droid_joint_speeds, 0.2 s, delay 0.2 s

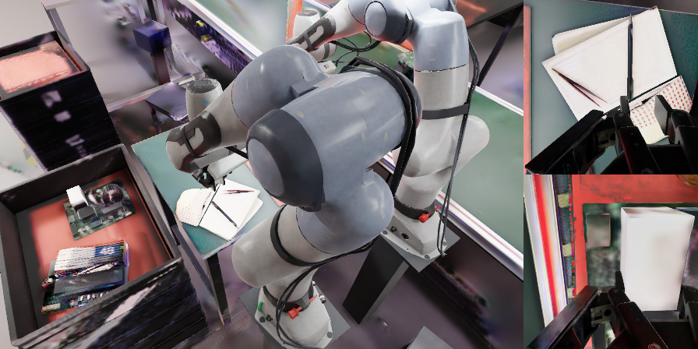R joints -9 29 2 -111 -2 139 -5, 613 -305 70, -2 -1 -100, 0 100 -1, 44. L joints -3 -24 2 -164 1 141 -9, 345 225 152, 0 0 -100, -13 99 0, 30. Camera -248 475 940, 53 -37 -76, -56 -83 0

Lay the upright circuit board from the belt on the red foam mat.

[-0.01, 0.00, 0.01, 0.01, -0.01, -0.01, 0.00, 0.96, 0.00, 0.01, 0.00, 0.00, 0.00, 0.01, 0.00, 0.66]
